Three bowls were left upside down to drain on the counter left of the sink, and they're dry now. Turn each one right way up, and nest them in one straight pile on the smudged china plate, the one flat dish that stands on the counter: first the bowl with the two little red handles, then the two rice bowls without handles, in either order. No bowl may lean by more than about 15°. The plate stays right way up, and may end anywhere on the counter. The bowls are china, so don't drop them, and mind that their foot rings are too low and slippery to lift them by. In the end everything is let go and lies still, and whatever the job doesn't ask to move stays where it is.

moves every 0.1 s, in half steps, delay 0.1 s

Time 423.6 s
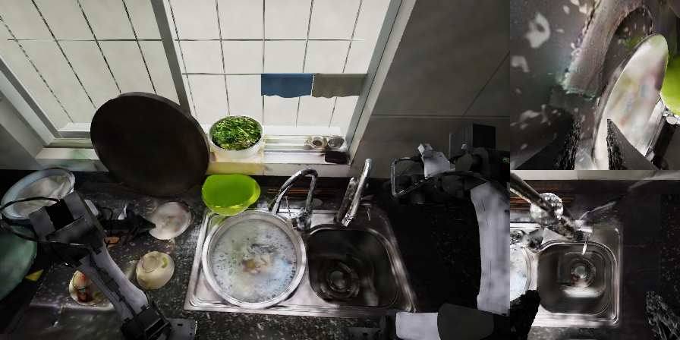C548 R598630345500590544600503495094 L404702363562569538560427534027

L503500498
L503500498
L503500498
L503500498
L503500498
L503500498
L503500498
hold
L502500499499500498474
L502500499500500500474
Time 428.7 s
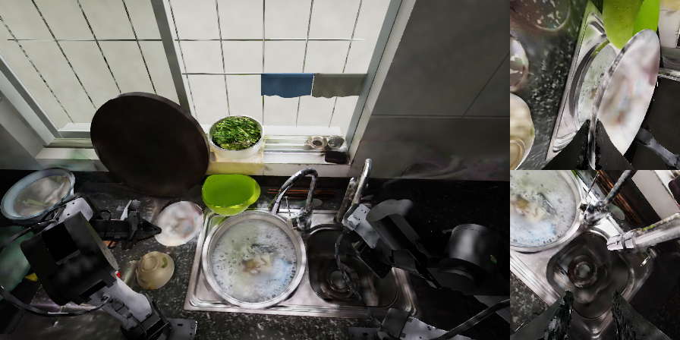C548 R558635316485582556569469565036 L426671342575559529555420523007

R469518480507482483500 L583436479514512478495
R459516483510482483500 L585440479512512479495
R460516484508482484500 L581444483512512479495
R452514487512484486500 L580448485513512481495
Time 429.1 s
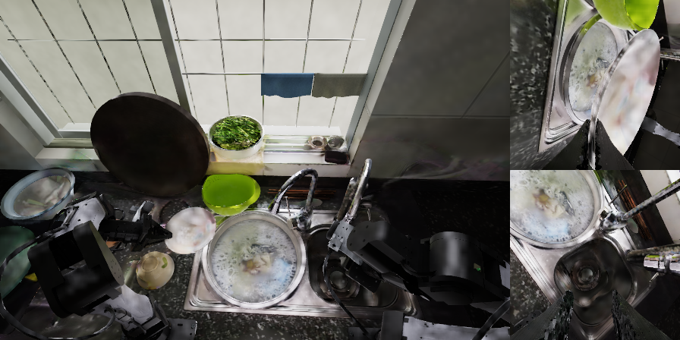C548 R549638311480582554554464576036 L436669337577561519559421516007

R445512487515484490500 L577452492516512481495
R439508486516482491500 L577456495516512481495
R433506488519484492500 L580456495518514480495
R429502486520484491500 L583456493518514480495
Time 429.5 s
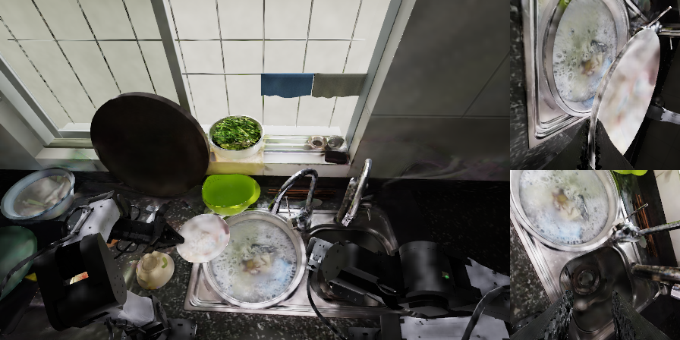C548 R539641306478582553539458582036 L445669333577563510562422509007

R432498484520484493500 L580456493515514480495
R432496484521484492500 L585454489514516478495
R430494483526482492500 L588452490513516476495
R432492487524482493500 L584454487513516474495
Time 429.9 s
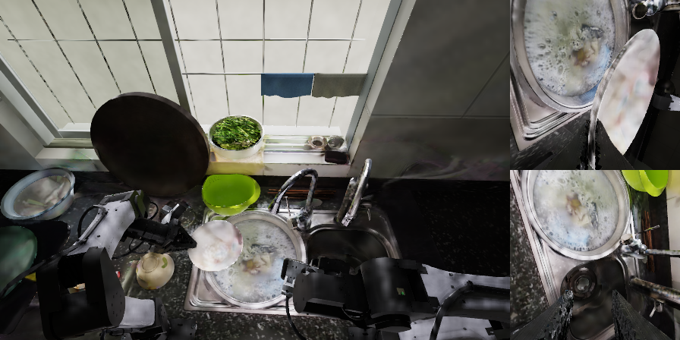C548 R528646301479581554523450584036 L455669329576565500565424500007

R430500488528482490500 L586448486513514469495
R429502489529482489500 L586444486509514464495
R428504487529480489500 L586440486510514461495
R427512490530480487500 L585438482508514460495
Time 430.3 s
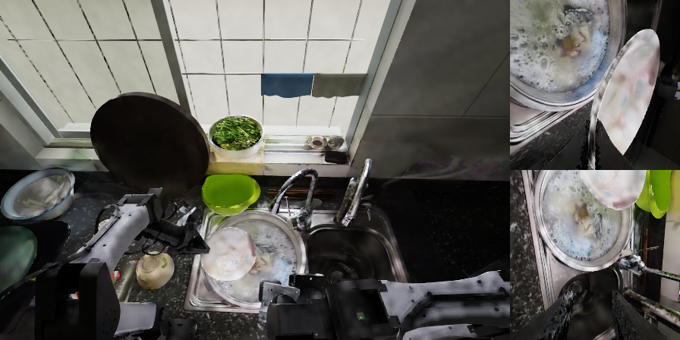C548 R518651296480579558509442581036 L465669325574566491566425492007

R427514493532480487500 L584436480508516460495
R433508496531482488500 L578434482507514461495
R433510496531482488500 L576432483506514459495
R433510496532482487500 L577430485507514458495
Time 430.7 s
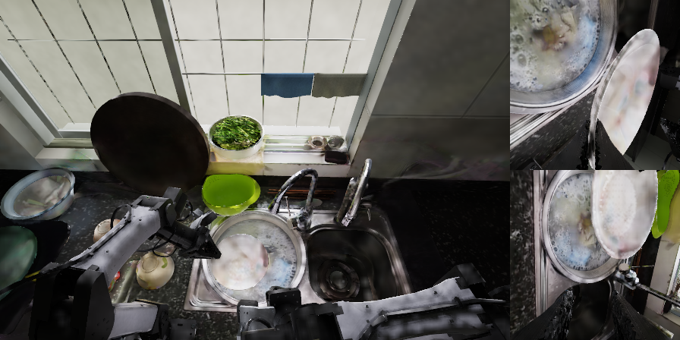C548 R508658293482575564495434575036 L472669321573566483564425486007

R451500500526486492500 L565430491507510458495
R460496502524488493500 L561428494507510458495
R468488503521490495500 L557428497506510459495
R478488503517494496500 L545442498507510468495
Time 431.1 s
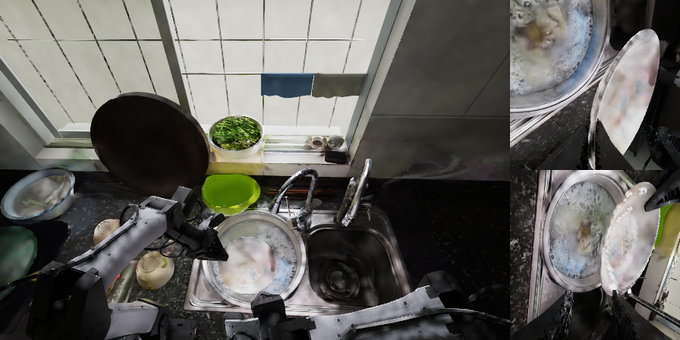C548 R501662292482571568486430570036 L478668320573566480563424483007

R488490504514496495500 L530454501506508474495
R499488506509498496500 L519464506508504480495
R502486506509498496500 L515470507507504483495
R502488506509498496500 L516472506507504483495
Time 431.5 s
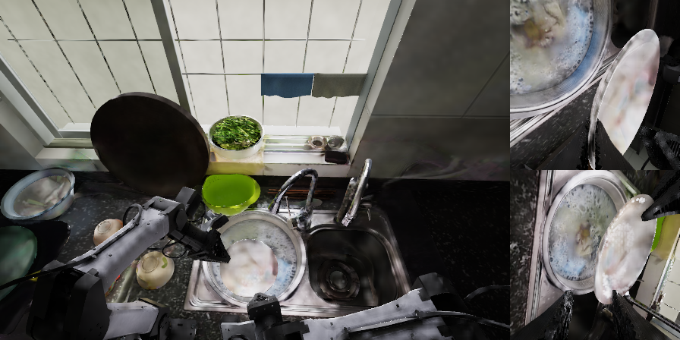C548 R500663292482570569484429568036 L478669319570568479565426481007

R503488505508498497500 L518470505506504481495
R505490507507498495500 L518470502505504479495
R505490507507498495500 L518472502503504480495
R505490507507498495500 L520474501503504480495
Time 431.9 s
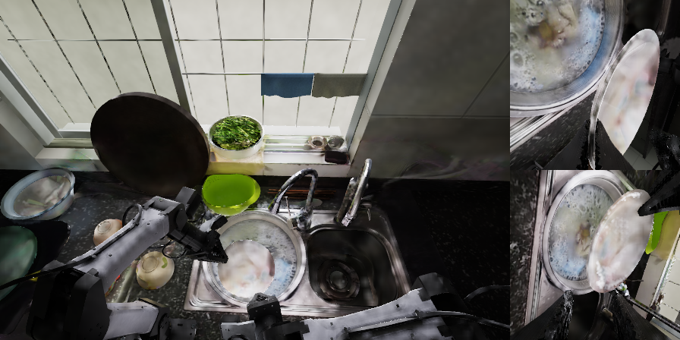C548 R500663292482570569484429568036 L476671320566572481569431480007

R505490507508498497500 L522474499502504479495
R505490507508498497500 L523470498501504477495
R505490507507500495500 L527468496500504473495
R506490505507500495500 L529466497499504471495
